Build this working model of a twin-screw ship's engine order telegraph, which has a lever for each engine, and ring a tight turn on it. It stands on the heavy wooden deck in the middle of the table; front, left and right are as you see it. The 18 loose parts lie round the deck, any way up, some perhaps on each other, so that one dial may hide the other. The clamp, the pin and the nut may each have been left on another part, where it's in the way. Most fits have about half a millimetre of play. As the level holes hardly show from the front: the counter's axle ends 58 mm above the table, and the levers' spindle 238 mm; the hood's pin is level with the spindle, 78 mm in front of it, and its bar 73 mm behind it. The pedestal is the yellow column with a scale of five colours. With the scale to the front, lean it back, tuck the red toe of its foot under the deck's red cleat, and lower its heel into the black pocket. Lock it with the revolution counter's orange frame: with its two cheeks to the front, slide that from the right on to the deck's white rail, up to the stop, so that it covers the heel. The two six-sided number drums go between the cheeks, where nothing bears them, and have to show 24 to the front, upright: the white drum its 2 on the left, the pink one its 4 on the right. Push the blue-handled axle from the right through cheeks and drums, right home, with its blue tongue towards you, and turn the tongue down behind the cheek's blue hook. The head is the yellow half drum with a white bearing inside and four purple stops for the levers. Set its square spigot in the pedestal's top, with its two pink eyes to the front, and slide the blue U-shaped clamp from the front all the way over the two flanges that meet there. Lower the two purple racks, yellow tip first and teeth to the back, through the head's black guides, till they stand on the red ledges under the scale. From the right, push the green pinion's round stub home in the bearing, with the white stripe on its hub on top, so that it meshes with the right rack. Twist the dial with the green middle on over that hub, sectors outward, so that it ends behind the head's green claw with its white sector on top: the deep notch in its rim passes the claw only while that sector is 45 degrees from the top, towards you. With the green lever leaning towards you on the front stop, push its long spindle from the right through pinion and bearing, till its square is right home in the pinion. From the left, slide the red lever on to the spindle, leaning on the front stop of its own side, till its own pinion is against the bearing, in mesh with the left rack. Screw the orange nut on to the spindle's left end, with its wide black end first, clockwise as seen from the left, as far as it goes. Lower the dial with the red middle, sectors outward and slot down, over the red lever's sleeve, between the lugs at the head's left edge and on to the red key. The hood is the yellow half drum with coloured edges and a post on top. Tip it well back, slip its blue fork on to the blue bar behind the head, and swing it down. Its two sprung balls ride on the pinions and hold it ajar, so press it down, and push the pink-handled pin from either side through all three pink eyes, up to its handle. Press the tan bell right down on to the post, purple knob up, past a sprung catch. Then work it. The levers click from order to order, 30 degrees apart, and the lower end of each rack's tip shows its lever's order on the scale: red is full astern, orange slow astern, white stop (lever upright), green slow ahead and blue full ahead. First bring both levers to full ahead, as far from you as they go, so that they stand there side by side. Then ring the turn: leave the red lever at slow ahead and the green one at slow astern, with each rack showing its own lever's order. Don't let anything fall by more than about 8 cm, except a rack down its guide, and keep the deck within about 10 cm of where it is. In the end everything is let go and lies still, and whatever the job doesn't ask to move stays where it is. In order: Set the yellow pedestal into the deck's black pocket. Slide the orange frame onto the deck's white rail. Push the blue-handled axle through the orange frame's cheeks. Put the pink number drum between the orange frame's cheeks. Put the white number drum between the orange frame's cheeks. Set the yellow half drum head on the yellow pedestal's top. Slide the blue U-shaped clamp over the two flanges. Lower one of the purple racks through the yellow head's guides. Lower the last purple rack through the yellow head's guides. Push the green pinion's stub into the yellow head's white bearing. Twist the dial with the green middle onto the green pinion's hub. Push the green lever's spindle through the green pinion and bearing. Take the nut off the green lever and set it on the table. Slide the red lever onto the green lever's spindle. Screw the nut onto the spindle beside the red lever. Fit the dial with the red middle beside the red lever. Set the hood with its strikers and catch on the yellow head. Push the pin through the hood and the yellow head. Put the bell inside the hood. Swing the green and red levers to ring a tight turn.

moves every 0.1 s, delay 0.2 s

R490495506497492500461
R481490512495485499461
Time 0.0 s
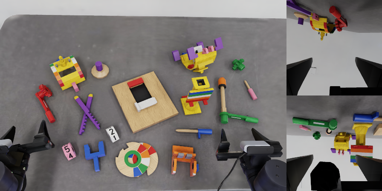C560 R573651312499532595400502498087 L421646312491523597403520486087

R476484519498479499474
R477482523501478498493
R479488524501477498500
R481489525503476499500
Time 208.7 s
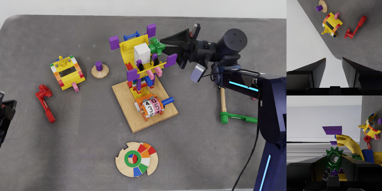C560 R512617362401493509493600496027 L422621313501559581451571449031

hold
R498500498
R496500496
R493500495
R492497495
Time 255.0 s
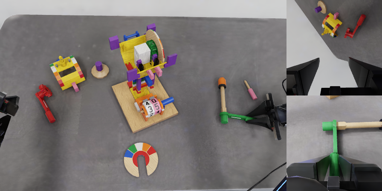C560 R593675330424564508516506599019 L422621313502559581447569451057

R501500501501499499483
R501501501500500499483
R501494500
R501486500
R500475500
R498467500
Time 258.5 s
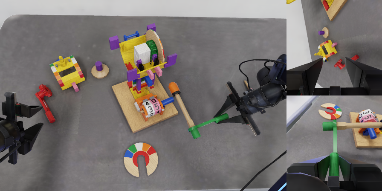C560 R556654318431570481461486591018 L437629311530565569489575434044

R474500484508483499490 L516508493489497485500
R469500482510480500490 L519510491487497482500
R471502484511481500490 L518510490486496482500
R472504487512481500490 L518508489486496483500
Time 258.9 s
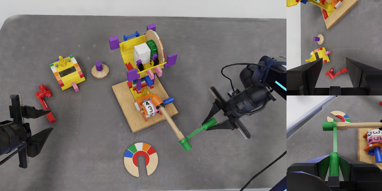C560 R546652312435571473444479580018 L443632309540567563503567426044

R472506489513481501490 L518508489485496483500
R472507491513481501490 L518508489484496484500
R472507492513481502490 L518508488483496484500
R472507493513481502490 L517507487483496485500
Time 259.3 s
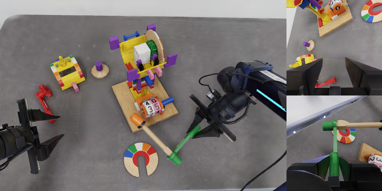C560 R535653306441574467427469562018 L449635306551567554519552417044

R472508492513482503490 L516507487482496485500
R472507490513482503490 L516507486482496486500
R472506488513482504490 L516506485481495486500
R474504484513481505490 L515505485481495487500
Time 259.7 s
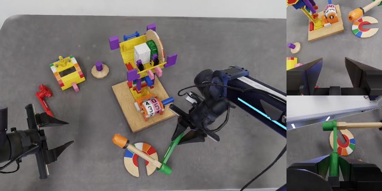C560 R525654302446576464418461541018 L454637303559567545530534411044

R475503481513481505490 L514505485481495487500
R485502490509488503490 L514505485480496488500
R494502499506495502490 L514505484479496488500
R499502504504499500490 L513504484479496489500
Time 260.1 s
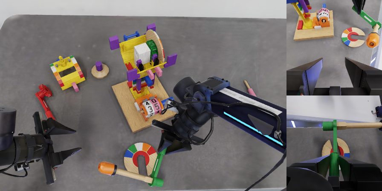C560 R514656293451578462413452514018 L460639298568565534539507408044

R500502504503499500490 L513503483479496489500
R499501504 L512503483478496490500
R499501504 L512503483477496490500
R499501504 L511502482477496491500
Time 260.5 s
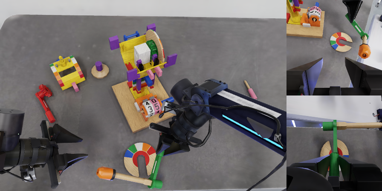C560 R514656293451579462413452511018 L465640293575562523542482411044

R499501503 L511501482477496492500
L511501482477496492500
L510501482477496492500
L506500488484498495500
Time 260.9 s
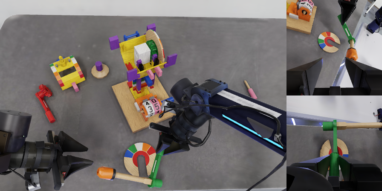C560 R514656294451579463413451510018 L469641288580559512543457420044

L505499489485498496500
L506500488484498496500
L506499487484498496500
L504500490488499497500
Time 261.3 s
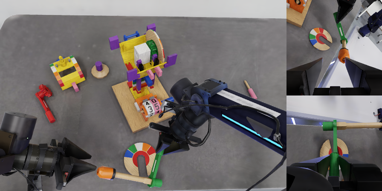C560 R514656294452579463413451509018 L471641284583556504543442431044

L503499491488499497500
L504500489486499497500
L505499488485499497500
L504499488486499497500
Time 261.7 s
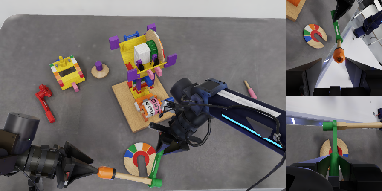C560 R514656294452579463413451510018 L472641282585553500542433438044

L502499491489499498500
L501500494493499499500
L501500495495500499500
L501500495495500499500
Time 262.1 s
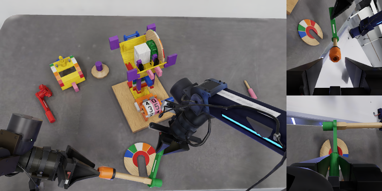C560 R514656294452579463413451510018 L473641280586551496541427446044

L500500496496500499500
L500500496496500499500
L500499497497500499500
L500500498
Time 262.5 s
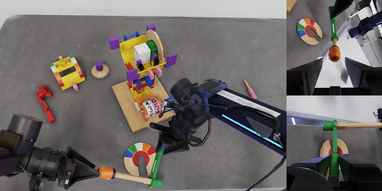C560 R514656294452579463413451510018 L473641279586551495541426447044

hold
hold
hold
hold
